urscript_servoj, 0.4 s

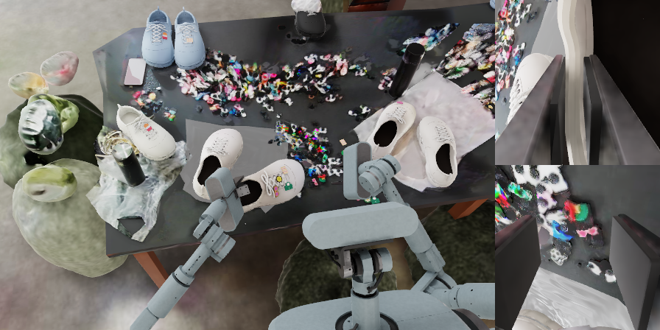R joints -28 102 -121 106 -7 -99 -52, 574 -188 105, 42 15 -90, -90 17 -40, 41. L joints -146 -83 138 -115 7 68 36, 583 123 144, 69 -38 -62, -71 -19 -67, 8. Camera 4 190 1244, 50 -8 -86, -16 -99 0
servoj([-0.4944, 1.7763, -2.1120, 1.8454, -0.1279, -1.7339, -0.9112]) # right
rq_move(135) # right
servoj([-2.5420, -1.4569, 2.4079, -2.0103, 0.1208, 1.1937, 0.6279]) # left
rq_move(231) # left

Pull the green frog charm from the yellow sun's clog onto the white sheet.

servoj([-0.4567, 1.7135, -2.2632, 1.8868, -0.0557, -1.6759, -1.3148]) # right
rq_move(136) # right
rq_move(255) # left
